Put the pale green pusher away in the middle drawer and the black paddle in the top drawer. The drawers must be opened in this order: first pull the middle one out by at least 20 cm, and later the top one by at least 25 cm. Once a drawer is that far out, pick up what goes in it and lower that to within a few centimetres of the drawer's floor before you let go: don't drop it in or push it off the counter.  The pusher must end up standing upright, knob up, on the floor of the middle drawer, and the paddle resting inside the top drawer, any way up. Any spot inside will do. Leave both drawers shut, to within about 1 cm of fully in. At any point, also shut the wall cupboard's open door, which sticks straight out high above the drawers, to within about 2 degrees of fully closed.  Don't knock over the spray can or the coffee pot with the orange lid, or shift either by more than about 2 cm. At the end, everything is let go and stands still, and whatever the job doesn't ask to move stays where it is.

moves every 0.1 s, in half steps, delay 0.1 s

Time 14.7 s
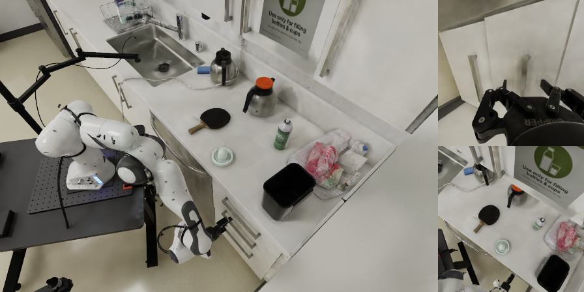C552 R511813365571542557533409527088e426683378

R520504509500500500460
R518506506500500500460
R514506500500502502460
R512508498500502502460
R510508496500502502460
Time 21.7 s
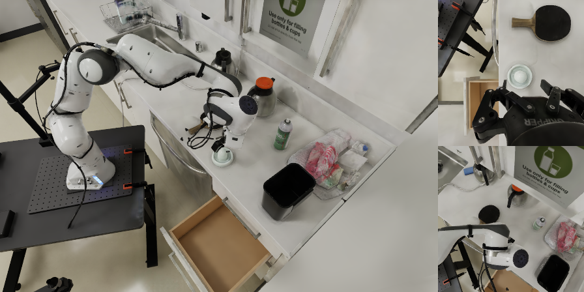C552 R501716417478594525578502563089e405614426

R494500506
R494500506
R496500504
R496498502
hold
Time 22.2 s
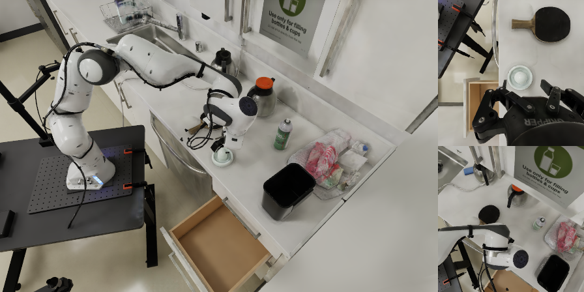C552 R500717418478594526578501563089e405614426

hold
hold
hold
hold
R502504500
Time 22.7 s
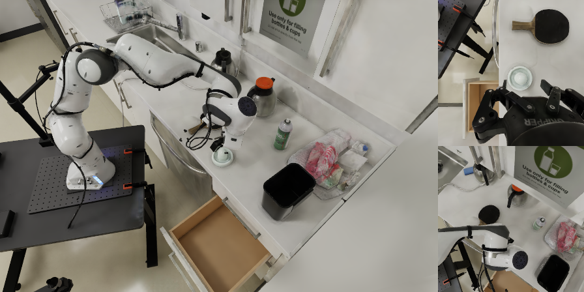C552 R500716418478594527578500563089e404614426

R504504500
R504504498
R504502498
R502502498
hold
hold
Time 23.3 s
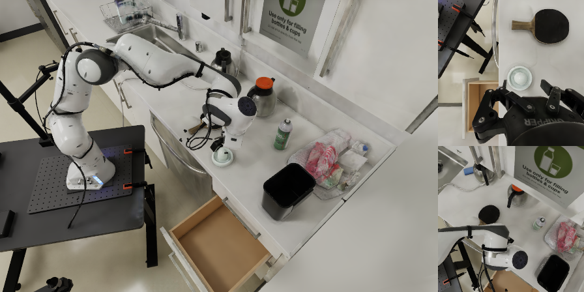C552 R500716418478594527578500563089e404614426

R500528502
R500554504
R500576508
R502588506
R504586502
R506576498
